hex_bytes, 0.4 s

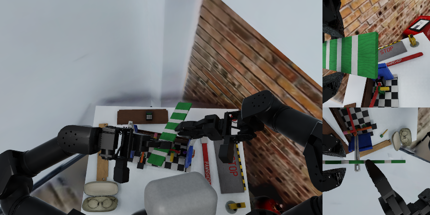R 83 856 287, -81 58 9, -53 -79 31, 22. L 31 879 250, 69 70 18, -71 62 33, 69. Camera 1248, 2 91 41, 100 -2 0

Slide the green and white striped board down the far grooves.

7FF8058617F8803803C30800800800800800800AFE
